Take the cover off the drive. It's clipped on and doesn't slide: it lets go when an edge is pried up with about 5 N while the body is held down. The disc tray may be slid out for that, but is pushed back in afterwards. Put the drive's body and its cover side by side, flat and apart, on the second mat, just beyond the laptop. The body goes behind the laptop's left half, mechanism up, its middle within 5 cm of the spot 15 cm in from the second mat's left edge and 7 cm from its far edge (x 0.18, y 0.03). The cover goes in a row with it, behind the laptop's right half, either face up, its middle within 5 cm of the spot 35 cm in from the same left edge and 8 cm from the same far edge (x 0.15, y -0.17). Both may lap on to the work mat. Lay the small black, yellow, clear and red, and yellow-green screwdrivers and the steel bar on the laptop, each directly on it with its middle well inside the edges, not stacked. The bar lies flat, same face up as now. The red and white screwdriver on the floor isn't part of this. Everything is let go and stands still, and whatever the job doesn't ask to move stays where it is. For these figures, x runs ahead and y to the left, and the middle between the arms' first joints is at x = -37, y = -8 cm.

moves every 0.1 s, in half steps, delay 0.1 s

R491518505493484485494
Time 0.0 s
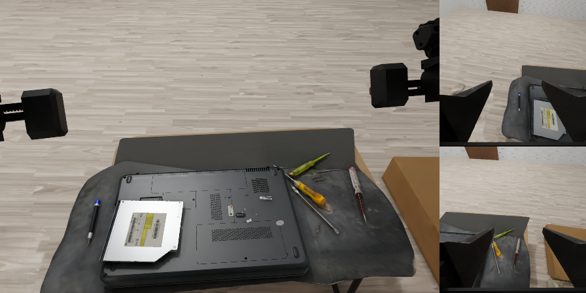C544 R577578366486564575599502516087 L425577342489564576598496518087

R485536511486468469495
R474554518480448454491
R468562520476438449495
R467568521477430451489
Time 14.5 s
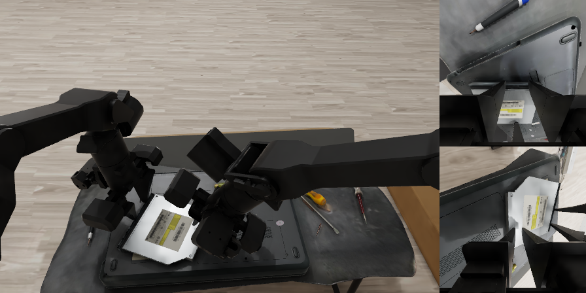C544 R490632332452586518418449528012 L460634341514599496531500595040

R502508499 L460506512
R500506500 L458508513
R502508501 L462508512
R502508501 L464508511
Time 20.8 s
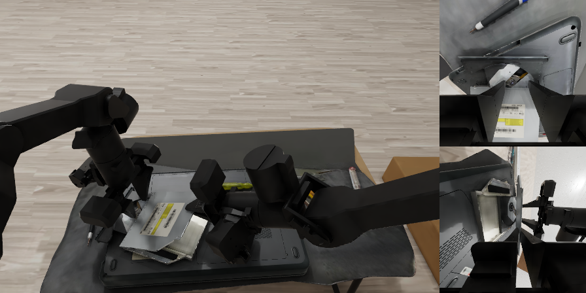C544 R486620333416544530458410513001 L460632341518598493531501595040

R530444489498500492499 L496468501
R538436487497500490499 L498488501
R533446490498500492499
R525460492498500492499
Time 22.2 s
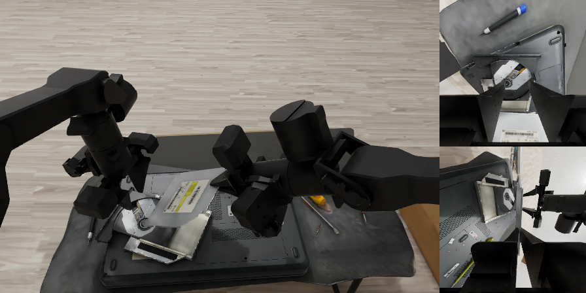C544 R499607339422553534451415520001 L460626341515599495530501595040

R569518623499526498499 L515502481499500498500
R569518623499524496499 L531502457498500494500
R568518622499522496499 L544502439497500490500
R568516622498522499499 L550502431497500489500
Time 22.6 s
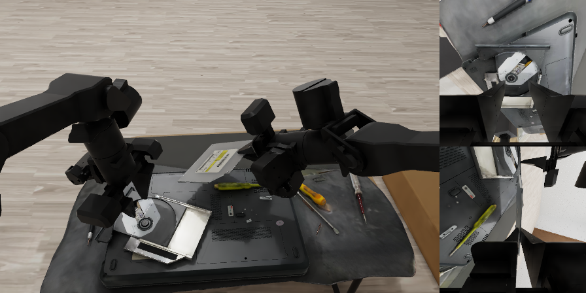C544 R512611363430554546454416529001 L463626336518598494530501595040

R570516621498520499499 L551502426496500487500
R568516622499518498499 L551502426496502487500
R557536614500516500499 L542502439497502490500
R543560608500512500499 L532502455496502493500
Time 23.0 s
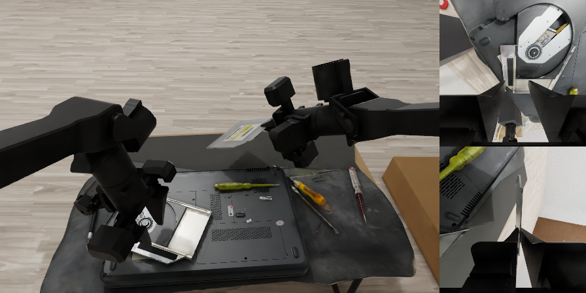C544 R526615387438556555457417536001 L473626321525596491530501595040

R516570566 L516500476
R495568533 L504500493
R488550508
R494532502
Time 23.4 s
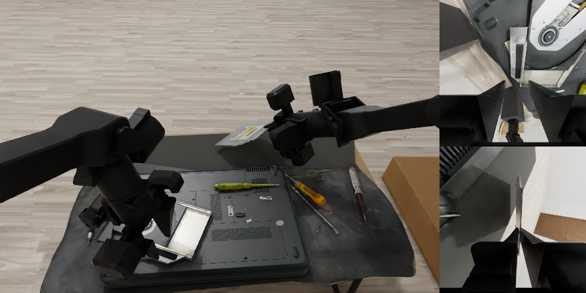C544 R528629399440556557459417538001 L477626317528596490531501595040

R500512500
R501504502
hold
hold
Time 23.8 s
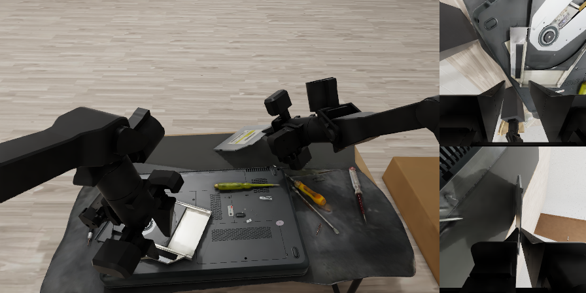C544 R528631399440556557459417537001 L477626317528596490531501595040

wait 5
R500502500498500499519 L506518500
R501500502498500499519 L513532502
R498502501497500497536 L513540502
R500504500497500497517 L509536502
R497504503496500495531 L504530501
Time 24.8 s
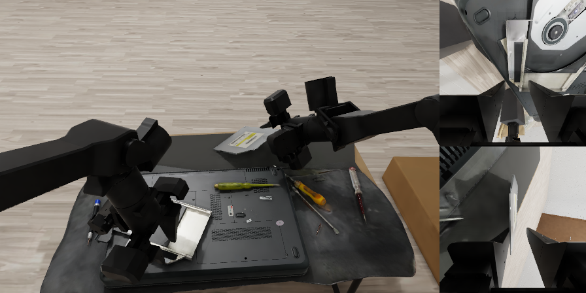C544 R528632399441558556458418539036 L478632317528596490531501595040

R495506504494500495517 L501526502
R493506504494500495531 L501514502500500500460
R495510504494500493517 L502506499500500500460
R495520506488500487516 L499504498500500500475
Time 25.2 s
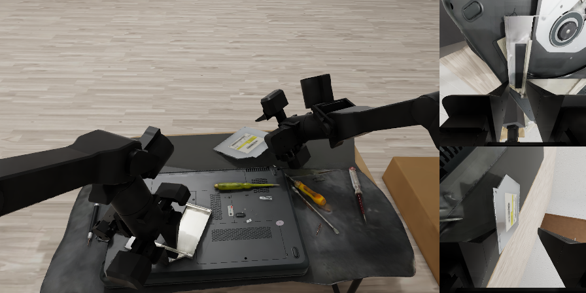C544 R527633400443561554455421542077 L479636317528595490531501595025

R495528506481500479500 L500502500500500500477
R498530501479500477500 L500502500500500500477
R501528498482500480500 L500502500500500500477
R510514491491500490500 L500480500
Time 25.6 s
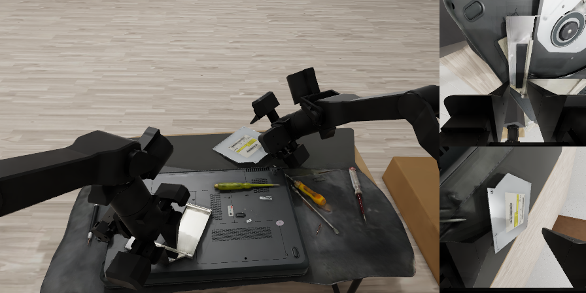C544 R527638400451574546446433550085 L479636317528595490531501595024

R518500484 L500460500
R520476482497500497495 L500450500
R515452487494500495495 L500450500
R505462494 L501470502
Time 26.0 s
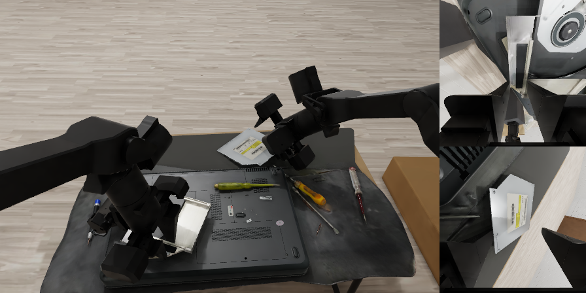C544 R530636398454577544443436553080 L479629317528596490531501595024

R501486498 L501488502
hold
hold
hold
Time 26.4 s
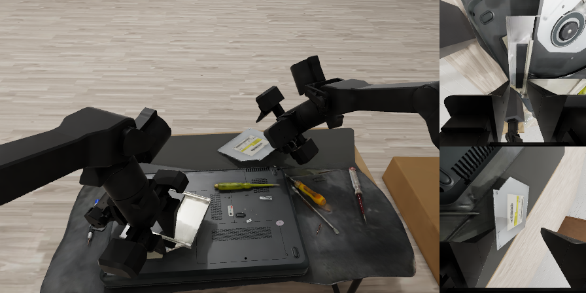C544 R530633397455578543443437553081 L479626317528596490531501595024

hold
R531500486495494485493 L498500534502492499490
R560500471493486469493 L492502565504484501490
R597500456486472454487 L489502602508478500490
R620502447479464446491 L488502621508474500490
R628498440472458448483 L487502629510472497490
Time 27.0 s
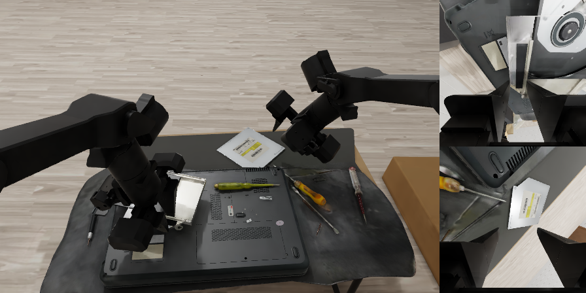C544 R544632391468589532424456547061 L477627332528596496520498598024

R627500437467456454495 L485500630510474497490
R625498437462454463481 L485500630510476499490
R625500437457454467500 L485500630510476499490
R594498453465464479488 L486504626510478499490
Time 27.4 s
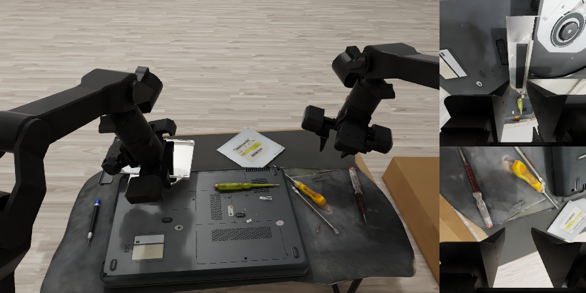C544 R569631379490600502404490526038 L474629358529595508502491600024

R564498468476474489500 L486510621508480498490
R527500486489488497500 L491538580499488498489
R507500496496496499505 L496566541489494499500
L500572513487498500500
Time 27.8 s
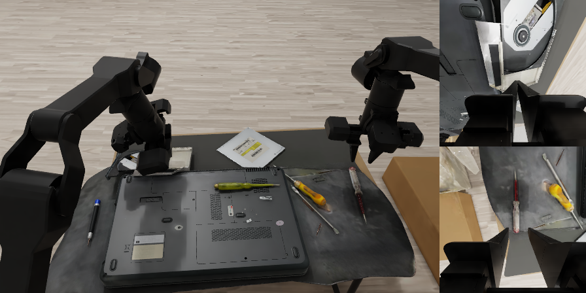C544 R581631373498599487401500511034 L472634378528595514490489599000

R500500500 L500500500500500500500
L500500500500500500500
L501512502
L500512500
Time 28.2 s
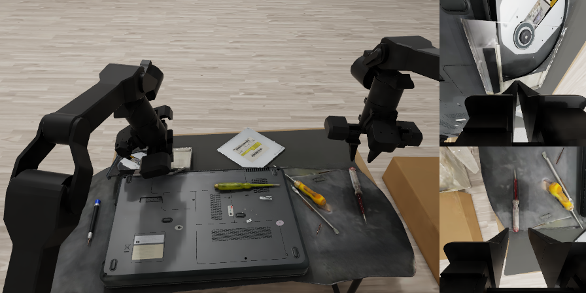C544 R581631374499599487401500511034 L472639379528595511490491599000

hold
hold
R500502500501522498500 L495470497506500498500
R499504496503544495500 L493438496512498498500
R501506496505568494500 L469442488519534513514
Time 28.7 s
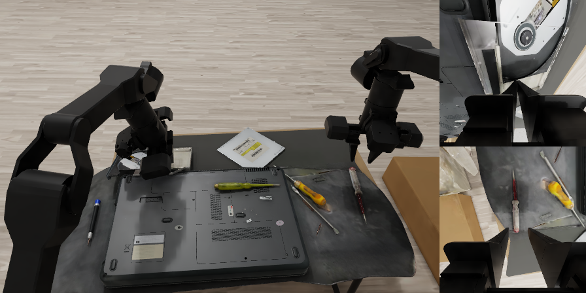C544 R580631373499599487402501520034 L471636379528595513490490599000

R499508496507578494500 L451462483519572530510
R501506496507584494500 L432488477517596541520
R501506496507586494500 L424496477513600542507
R501508496505586496500 L424500477508602539517
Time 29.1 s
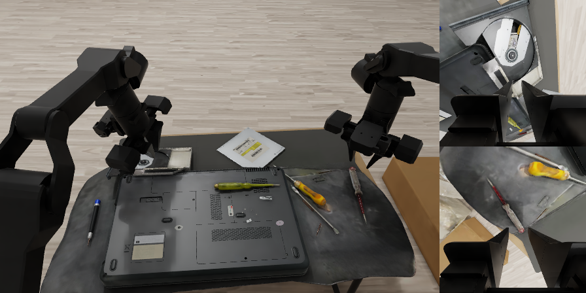C544 R581632372499600492426505568034 L462629376520597513541480589020

R500508494505586496500 L424500475503602539510
R500508494506586498500 L425500474498602536516
R500506494508584500500 L426500476493602533509
R501508496509586502500 L442500482492578523510
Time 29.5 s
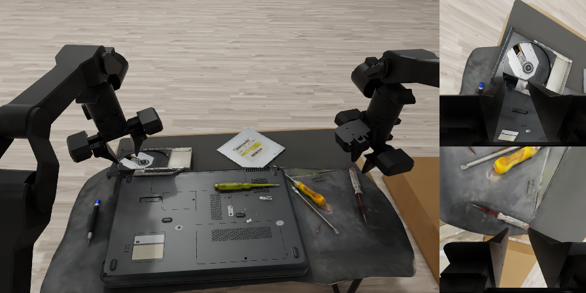C544 R581634371500600496478503597034 L447629371505600505592493538042

R501508496507586502500 L461500487494554514500
R499508496507586502500 L482498495498524507500
R501506496507586504500 L495500497499506502500
R501506496508584506500
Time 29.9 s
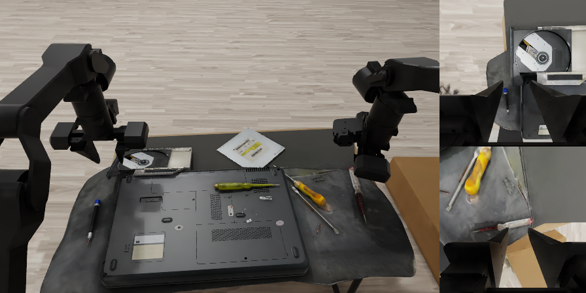C544 R581636370500600502536498593034 L440629368499600502600501505048

R501506496506584507500
R501508496507586508500
R501508496509586508500
R499508496509584510500
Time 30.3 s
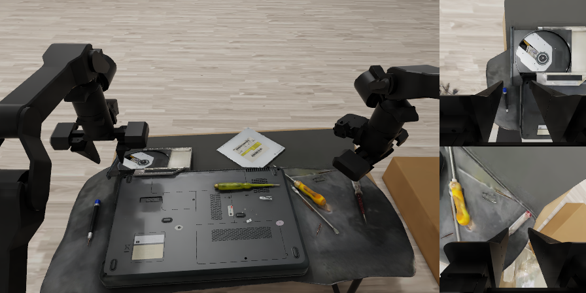C544 R581637369499600507583497556034 L440629368499600502600501506048

R499506496508584512500
R499506498505576511500
R499506498505568511500
R499520498504538505500
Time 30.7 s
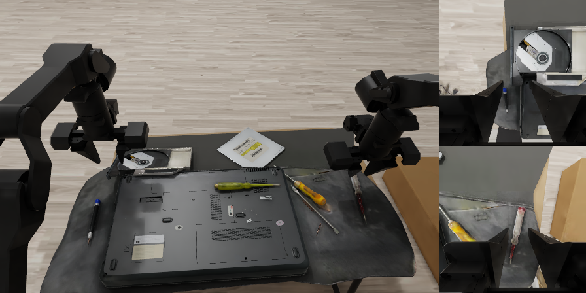C544 R580639368499599512600500504034 L440629368499600502600501506048

R501534498502512501500
R501538496
R501536498
R500520500500500500466
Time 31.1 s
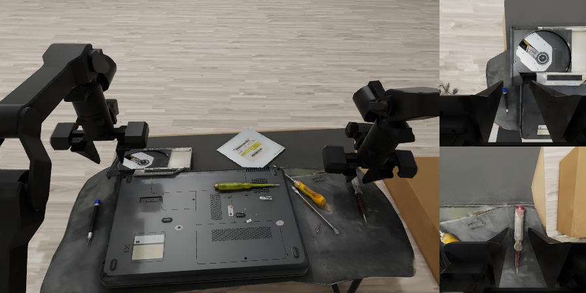C544 R580644368500599514600501493034 L440629368499600502600501506048

R500508500500500500466
R499504498498500501480
R496502499499500502488
R496502499499500502488
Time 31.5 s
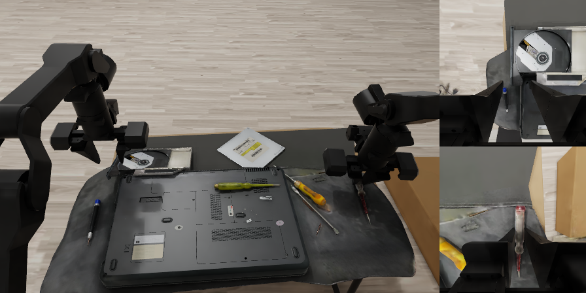C544 R582646368501599514600500492012 L440629368499600502600501506048

R496502499501498502488
R496502499
R495504497
R496502499
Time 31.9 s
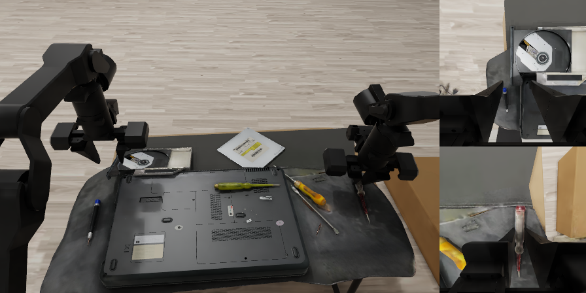C544 R582646368501599514600500492012 L440629368499600502600501506048

R496504499
R496502499
R497504497
R496502499
R498502499
R496502499
R496470499 L502518493499500498494
R497436497 L502536487499500496494
R499422498 L503542489
R503428495 L503534495
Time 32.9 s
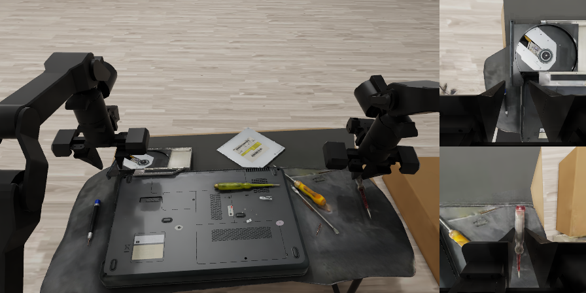C544 R580639368499599514600502494012 L440633367500600501600500506042

R502458499 L501526498
R502484499 L501524498
L500514500501500498460
L500506500499500498460
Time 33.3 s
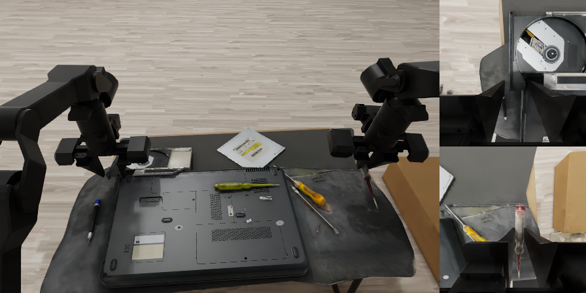C544 R580631368499599514600502493012 L441637366501600502600499506034

L498506499498500501474
L498504499501500502495
hold
hold
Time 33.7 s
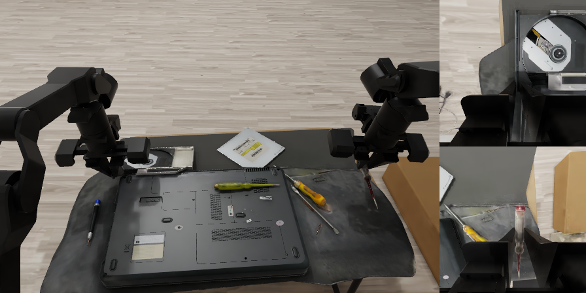C544 R580631368499599514600502493012 L440638366501600503600499507004

hold
hold
R468498483498478499490 L502496506
R437498463498456499490 L500490513
R402494444498432499490 L497492526
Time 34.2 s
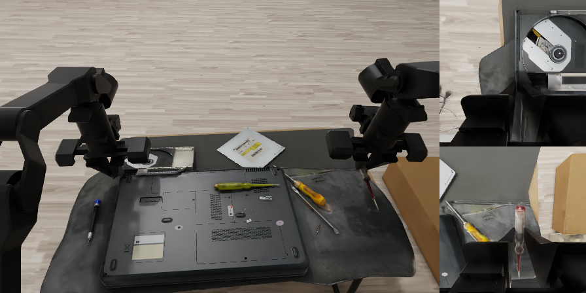C544 R577631366499599513600501502012 L440638367501600502600499507004

R384490435499418498490 L496496535
R376490429499410498490 L495502537510500499497
R376490427499408498490 L493510533515500500497
R378490428499410498490 L495520525521500502497
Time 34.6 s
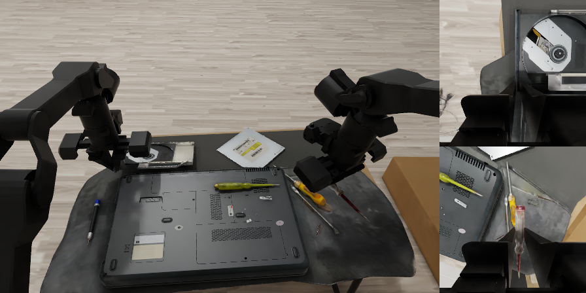C544 R554629353493599510583501556012 L440639372501600504600499507004

R376490429502408499490 L499522517528500502497
R376488429502410501490 L498524509523500501497
R378488428502412499490 L498520507519500501497
R388496434502420499490 L499512504515500502497
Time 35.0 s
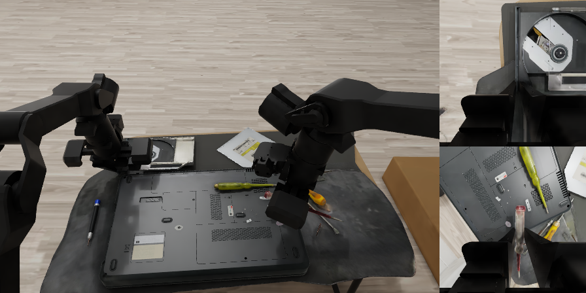C544 R530627339488599504533500594012 L440644375500598519600499506004

R399504441501426502490 L498514501513500502497
R432536462501458502490 L498508501508500500497
R461560481500486500490
R488554493
